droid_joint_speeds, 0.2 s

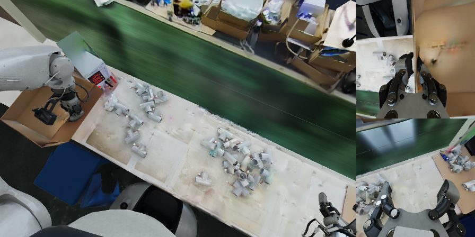R joints -91 -71 130 -114 -64 -6 62, 398 -557 207, 75 -29 -59, -36 -93 1, 121. L joints -48 -42 90 -84 135 16 70, 264 480 192, -47 -9 -88, 7 99 -14, 6. Camera 245 -6 916, 27 13 -95, 44 -90 0

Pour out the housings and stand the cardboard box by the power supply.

[0.00, 0.00, 0.00, 0.00, 0.00, 0.00, 0.00, 0.00, 0.28, -0.01, -0.03, 0.26, 0.06, 0.08, -0.08, 1.00]
